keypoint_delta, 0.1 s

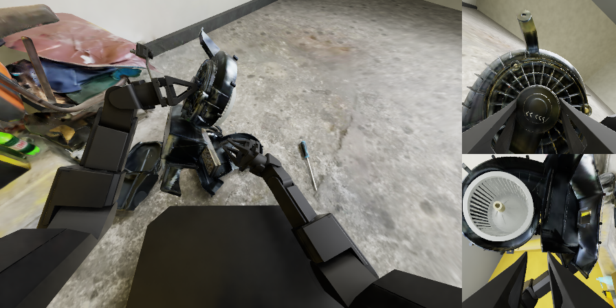R -9 379 255, -86 -37 34, -47 83 -29, 32. L -114 244 361, 91 9 40, 38 -53 -76, 65. Base. Camera 751, 0 87 50, 100 0 0

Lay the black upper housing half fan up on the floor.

R494500498507502515502508511 L500500500485522531516478468 B500500500
